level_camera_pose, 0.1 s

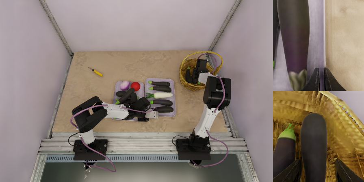R 466 893 662, 47 65 59, 88 -34 -33, 45. L 76 934 350, 59 79 18, -6 27 -96, 9. Camera 954, -1 87 49, 100 1 0
R617723415547565559588466467045 L519733338559579518494527404009

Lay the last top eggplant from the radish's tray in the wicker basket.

R614718413547565560588466468047 L518735337557581516492524403003
